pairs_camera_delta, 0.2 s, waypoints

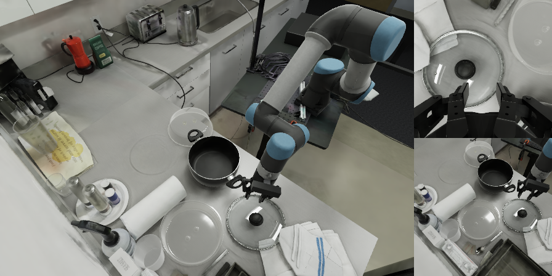R 180 223 908, -15 72 68, -97 -25 6, 41. Camera 1048, 0 -61 -79

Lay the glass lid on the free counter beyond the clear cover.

position x=+23 y=+48 z=+23 rotation rx=-3.4 ry=+14.8 rz=+13.4 grip=+29
